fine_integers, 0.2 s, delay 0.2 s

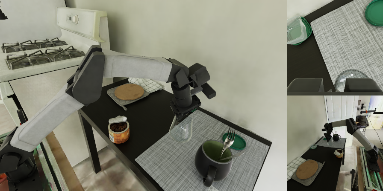R 525 -172 86, 49 0 -87, -37 -91 -21, 7. Camera 96 -429 490, 57 63 -53, 75 -66 3
52531,-17241,8604,-28697,6297,-7449,658

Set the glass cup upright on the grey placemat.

52988,-17846,8828,-28735,6269,-7887,4339
